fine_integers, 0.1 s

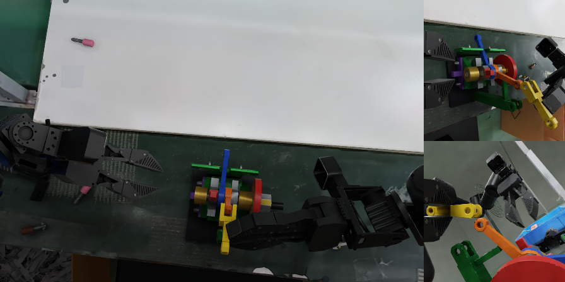R 184 -30 210, -20 97 14, -58 0 -82, 14. L 267 125 134, -8 -71 -70, -99 11 0, 28. Camera 203 9 893, 18 2 -98, 9 -100 0
18425,-2950,21026,-14303,2870,6592,1379,26733,12494,13376,16478,-18370,6873,2808

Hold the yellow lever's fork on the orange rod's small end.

18521,-2891,20803,-14285,2844,6610,0,26730,12483,13377,16488,-18383,6862,2906
